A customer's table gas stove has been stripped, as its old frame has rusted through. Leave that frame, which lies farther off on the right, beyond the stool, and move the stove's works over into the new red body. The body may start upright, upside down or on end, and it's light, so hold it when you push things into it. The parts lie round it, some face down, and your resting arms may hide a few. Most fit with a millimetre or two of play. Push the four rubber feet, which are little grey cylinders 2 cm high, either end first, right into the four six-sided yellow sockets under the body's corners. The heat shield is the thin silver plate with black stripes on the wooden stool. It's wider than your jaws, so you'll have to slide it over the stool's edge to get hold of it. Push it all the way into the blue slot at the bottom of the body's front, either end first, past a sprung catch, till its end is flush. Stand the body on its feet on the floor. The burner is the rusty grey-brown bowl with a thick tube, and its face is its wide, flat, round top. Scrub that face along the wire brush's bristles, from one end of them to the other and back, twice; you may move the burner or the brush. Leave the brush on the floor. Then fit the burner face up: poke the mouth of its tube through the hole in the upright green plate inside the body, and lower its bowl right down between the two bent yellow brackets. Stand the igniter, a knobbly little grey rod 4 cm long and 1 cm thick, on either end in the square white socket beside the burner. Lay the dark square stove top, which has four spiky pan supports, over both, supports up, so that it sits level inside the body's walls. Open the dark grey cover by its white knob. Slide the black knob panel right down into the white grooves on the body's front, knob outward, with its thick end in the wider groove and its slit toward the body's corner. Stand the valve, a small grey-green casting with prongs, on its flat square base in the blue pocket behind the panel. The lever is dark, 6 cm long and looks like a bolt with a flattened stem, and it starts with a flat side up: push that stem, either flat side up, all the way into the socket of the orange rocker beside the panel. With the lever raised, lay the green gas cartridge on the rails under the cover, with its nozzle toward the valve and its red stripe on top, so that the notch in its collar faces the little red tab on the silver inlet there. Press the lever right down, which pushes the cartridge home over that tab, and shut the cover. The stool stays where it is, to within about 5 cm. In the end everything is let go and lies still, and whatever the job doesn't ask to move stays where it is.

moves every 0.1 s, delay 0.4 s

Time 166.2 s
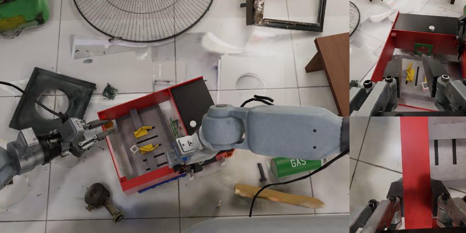C573 R504772294468594484464504593024e607660290 L461732315573551545553498415025e381631220

R500503505
R500503505
R500502503
R500502503
R500502503
R500502503
R501502503
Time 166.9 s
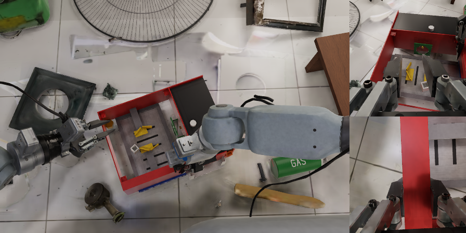C573 R504773295468594485464503593024e607659290 L461732315573551545553498415025e381631220

R501501502
R500506501502499500490
R500512501503499501490
R500510500
R502509498
R501509500
R500510500
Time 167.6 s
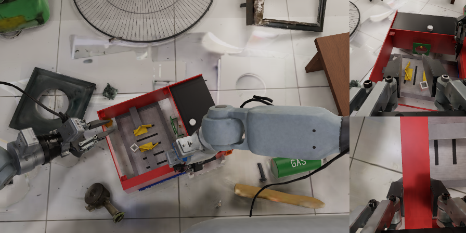C573 R504774296468594487463500593024e607659290 L461732315573551545553498415025e381631220

R501510499
R501509500
R501509500e496499503
R500508500e496498504
R501505500
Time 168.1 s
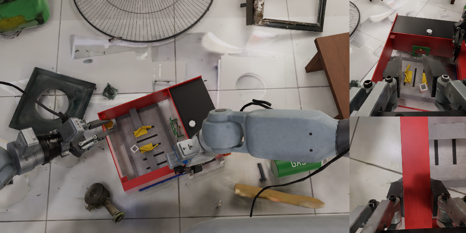C573 R504778296467594488463499593024e606661289 L461732315573551545553498415025e381631220

R501504500
R501504500
R501504500
R501504500
R501504500
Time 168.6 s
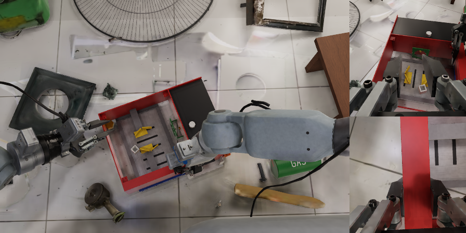C573 R504780296467594487463500593024e604661290 L461732315573551545553498415025e381631220

R501504500
R501504500
R501504500
R501504500
R501504500501500500523
R501504500501500500523
R502504499500500500520
R505504497499500499506
R505505498
R505505498
R506505498
R506504498
R506504498
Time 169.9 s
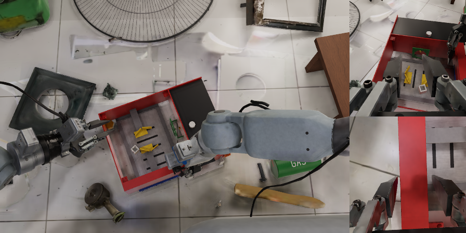C573 R503780296466593488463498593045e604661290 L461732315573551545553498415025e381631220

R506505498
R506505498
R506504498
R506504498
R506504498
R506505498
R506505498
R505504498
R505504498
R504504498
R504504498
R504504498
R504503498
R504503497
R503503498
R503503498
R503503498
R503503497
R503503497
R502502498
R502502498
R502502498
R502502498
R507489500 L495510490498496496540
R511475502 L490519480496492493540
R508470505 L486527475495492494540
R505469505 L486526476495493494529
R508469503 L485526476495491493518
R511468505500501501500 L485529472495491492509
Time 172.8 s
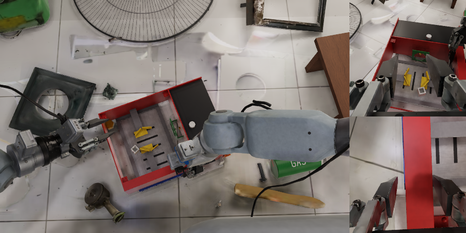C573 R506778296468594487463500593045e606660290 L461733314574548547556495417045e381631220

R517476500500504502500 L485530471494491492500
R525485497500506502500 L484530472494491493500
R529490492499506502500 L484529472495491493500
R528498489499507503505 L485528472495492492500e510523481
R529505488500508503505 L484529472494492492500e512524477
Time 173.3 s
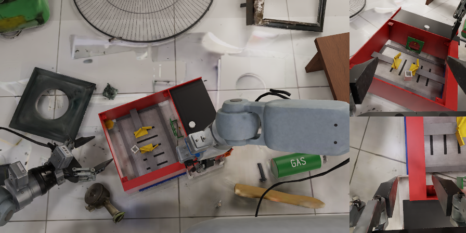C573 R512764297467594488465500594045e616652290 L455744302573541555566480427084e382636216

R531510486499509503500e527494475 L481527475495490493500
R531511485499509503500e525493475 L481528474495490493500
R533512485499508502500 L483528473495491493500
R532512484498508502500 L483528474495491493500e521526475
R532512486498509502500 L483528474495491493500e524528473
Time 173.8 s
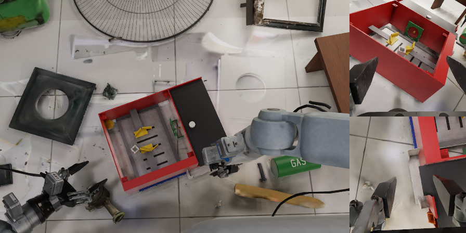C573 R527763294462592492477499597049e631647279 L449757290570535562572464440084e387646208

R533512486499509502500 L481528474495490493500
R533513486499509502500 L480528474495491494500
R533513486499509502500 L481528474495491493500
R534513487499509502500 L482528474495491493500e531529485
R532512488499508502500 L483526477495491494500e531527488
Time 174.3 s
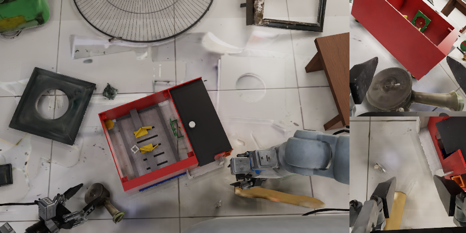C573 R543769288457590497493500600049e642644266 L443769277564530570573448455084e396659198

R522509492499505501500e507498483 L484517485497493497500
R518507494499505501500e505499485 L489509493498497500500
R515505496500505501500 L494502501
R517507496500505500500 L497500501
R512505496500503501500 L498500500
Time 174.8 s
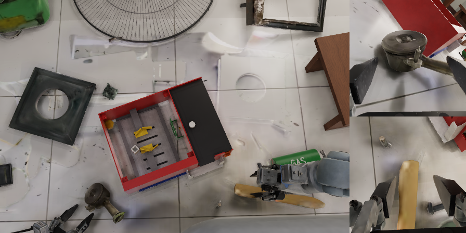C573 R558774282453588502507501600049e649640255 L437780265558528577571436470084e409672192

R511504497500503501500 L497500500
R510504497 L497500500
R509504497499502500500 L497500500e504502496
R508503497 L497501500e505502496
R508503497500502500500 L497500500
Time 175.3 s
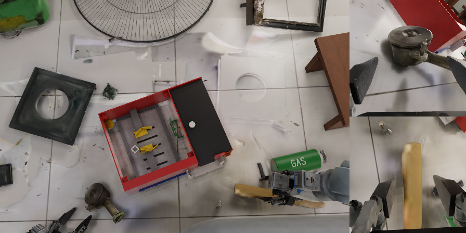C573 R565776280451587505514502599049e651639250 L436782265557528578571435472084e411673192

R507503496
R505502497 L499501498
R503501499
hold
hold
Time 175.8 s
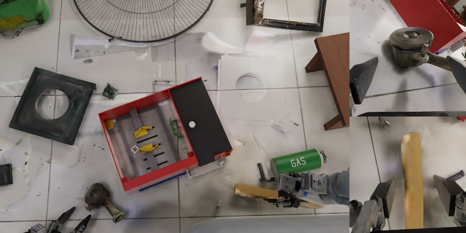C573 R568778279451587507517502599049e651638249 L435782265556528578571436472084e412673191

R497511501501500500500 L508504510500500501500
R494519501 L515506519500500503500
R493521499501500501500 L519504523
R497514500 L513501514
R497511500 L509502511
R495509501 L508504510e507505499
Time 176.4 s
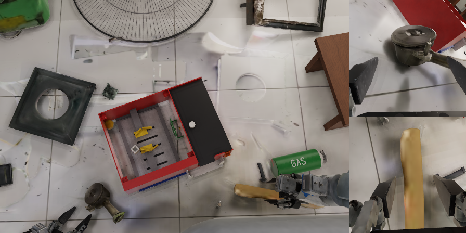C573 R569781279451587508518501598049e651639249 L436783266555530578572437473084e412673191

R494509501 L509504511e508506499
R496508501 L504502511
R496506501 L502502508
R496505501 L503502507
R496505501 L505503507
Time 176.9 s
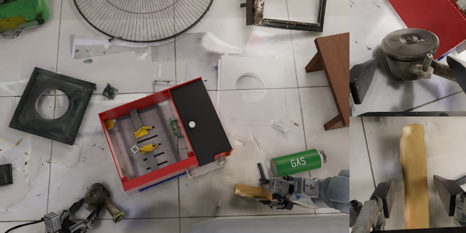C573 R566787279450586508518501598049e648645251 L443785273556530577573437472084e413675193

R496506501 L505503506
R497505501 L504503505
R498502500501500500460 L502502502500500501460e504502497
R499500500501500500460 L501501501500500501460e504501496
R498500499500500500460 L499500501500499500460
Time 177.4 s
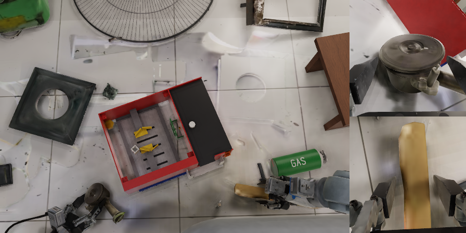C573 R565790279451587508518501598049e646648252 L444786277556530578573438472084e415677193

R499500500500500500473 L499500500500500500460
R499500500500500500473 L499500500500500500460
R499500500500500500472 L499500500500500500460
hold
hold
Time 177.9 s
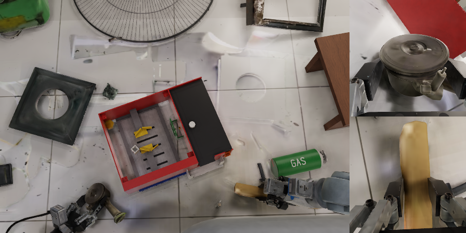C573 R564791280451587509518500598028e646648252 L445786278555530578573438472068e415677193

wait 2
R499481500 L501480501
R499462501 L502461501
R499449510497503502490 L512446504501503502490
R497446517495505503490 L524444508501504503490
R501446526494508502490 L533442511502505503490e476457485
R502447528493509502490 L536444511502506503490e479461489
R501447531493510503490e508479486 L539448514502506504490
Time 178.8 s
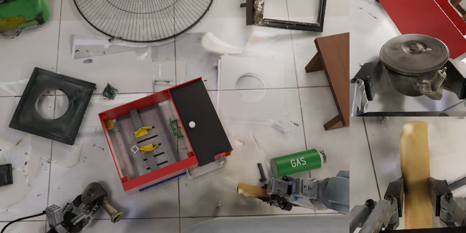C573 R565783279452587508519502598028e649643250 L444778278554532578575439473068e410669188

R500447532492510503490e507483487 L543452517502507506490
R493456529493509503490 L545465515501507505490
R488465526494508502490 L542475514501507505490
R486470523494508502490 L538483514501506505490
R490480517497505502490 L525486510502504502490
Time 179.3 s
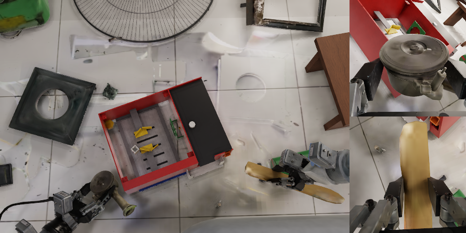C573 R567758289450586502534517593028e654630245 L458755283557537573578447466068e397650184

R485484516498504502490 L525491510501504503490
R478484516495506502490 L530498511500505506490
R472479523495507502490 L539493516502506505490e510521503
R483486517497504501490 L527493511502503502490e508515500
R481490515497504501490 L525494511501503503490
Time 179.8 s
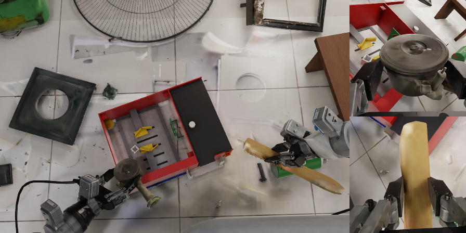C573 R563744299447585500545528585028e655628246 L474747289560542568579454459068e394648187

R475492516495506501490 L530498512501505506490
R467489520496506502490 L539493516502506505490
R481493515498504501490e493499520 L526493511501503502490
R481494513498504501490e492496522 L526494511501503502490
R476495514496505501490 L531499512501505505490
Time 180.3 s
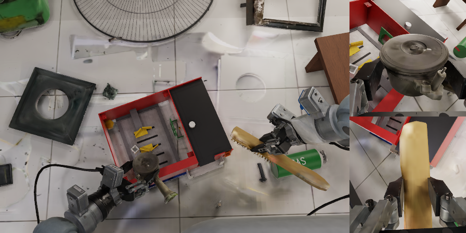C573 R552739305446584497553537576028e652632252 L487748294561549563580463452068e397655189

R467492517495505501490 L539495515502506505490
R482495513497504500490e489491525 L525495511501503503490
R487504507499502500490 L525498511501503503490
R484513502498503500490 L530503512501505505490
R478514499497503501490 L535501514501506505490
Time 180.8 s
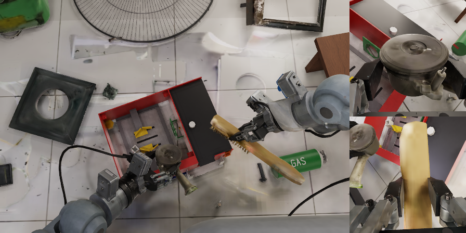C573 R538735311443582495559545568028e646635263 L501748299561554558578470445068e403665194

R486510499498502501490e490497516 L523500510501503503490e517519510
R495504502e494487514 L519501509501502503490e515516508
R502501504 L518505507500503503490
R501499504 L518503508501503502490
R500498503 L514503506501502502490
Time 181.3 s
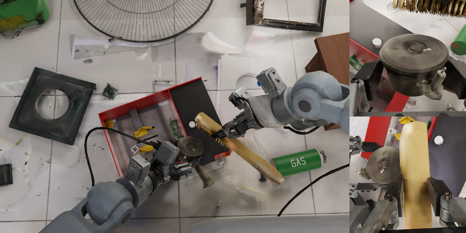C573 R528739312442581494561548562028e641636273 L515749305560559554576477439068e410676201

R499498503e497484510 L512502503
R500498502e496481513 L510500504501501501490
R502498502 L508501503501502501490
R501498502 L508501503
R498498502 L508501503500501501490
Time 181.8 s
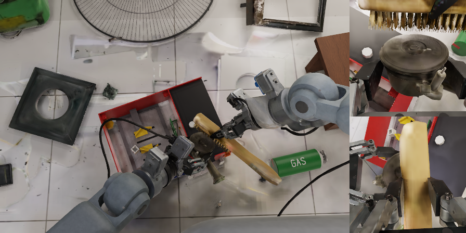C573 R527740312442581494562549562028e639633276 L522751308560561552575481436068e416682205

R498498502e496487509 L509500502500501501490e501503512
R499498502e495484510 L506499503e498501511
R501498503 L503499501
R500498502
R499498502
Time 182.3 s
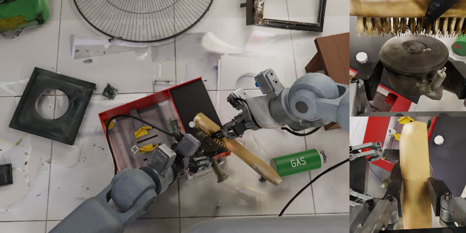C573 R528740312442581494562548562028e638629279 L525753309559563551574483435068e418684208

R500498502
R500498502
R499498503
R499497503
R499497503
R499498503
R499498502
R499498502
R500498502
R500498502
R499498502
R499498502
R500498502
R500498502
R499498502
R499498502
R500498502
R500498502
R499498502
R499498502
R500498502
R500498502
R498500502501501500490
R496503501502501500490
R496502499
R497502498e496494506
R498503499e495492507
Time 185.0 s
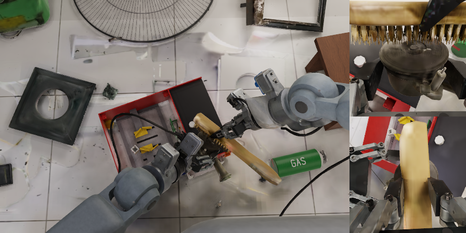C573 R528740313442582495562548562028e637625282 L527752310559563551574483435068e418684210

R499503500
R499502501
hold
hold
hold
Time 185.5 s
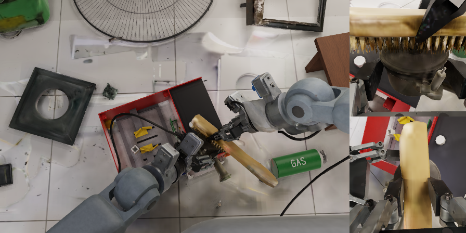C573 R526742312442582496562547562028e635625284 L526753310559563551574483435068e418684210

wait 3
R490502509501501500490
R480504518
R476504520499499500490
R480504520498498498490
R483504518498498497490
R485503515498498498490e474494521
